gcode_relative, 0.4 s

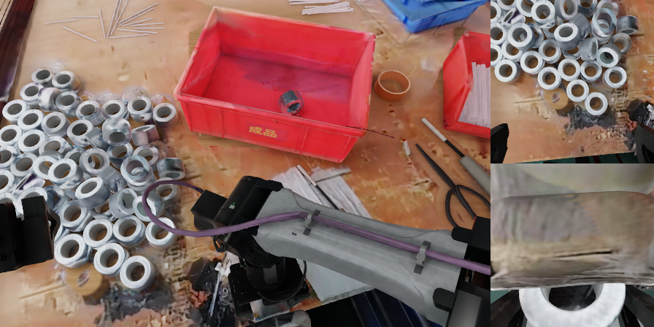R 143 -13 110, -43 -2 -90, 5 -100 0, 61. L 273 289 311, 46 -1 -89, -1 -100 1, 90. Camera 100 37 702, 46 -9 -88, -20 -98 0

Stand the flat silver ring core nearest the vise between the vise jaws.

T1 G91 G1 X-0.1 Y-1.9 Z1.8 A-0.5 B0.1 C0.0 S82.7
